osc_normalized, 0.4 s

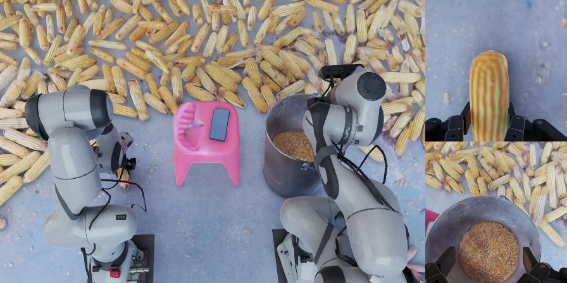R 353 -389 507, 48 -1 -88, 0 -100 2, 88. L 380 362 23, -2 0 -100, 14 -99 -1, 47. Camera -359 -6 1521, 51 -1 -86, -4 -100 -1

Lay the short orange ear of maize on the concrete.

[0.000, 0.000, 0.000, 0.000, 0.000, 0.000, -0.99, 0.002, 0.003, 0.001, 0.002, 0.002, -0.010, -0.54]
